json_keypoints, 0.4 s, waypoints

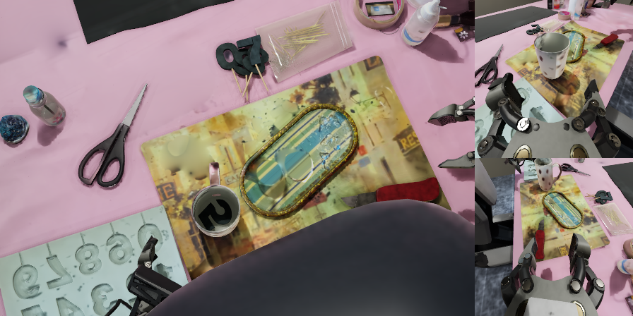R 271 -354 126, 20 88 -44, 97 -23 -1, 65. L 255 55 77, 63 -73 -25, -75 -66 1, 120. Camera 183 12 1005, 20 -8 -98, -38 -93 0
{"right": {"points": [246.2, -459.0, 178.8, 229.0, -344.1, 126.6, 312.0, -363.6, 126.0]}, "left": {"points": [178.9, 142.7, 107.0, 202.3, 9.1, 77.0, 307.6, 101.0, 76.0]}}

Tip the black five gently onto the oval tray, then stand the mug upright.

{"right": {"points": [246.1, -459.0, 178.7, 229.1, -344.2, 126.5, 311.8, -363.6, 126.0]}, "left": {"points": [230.0, 82.0, 86.2, 253.7, -51.7, 56.4, 359.3, 40.4, 56.9]}}
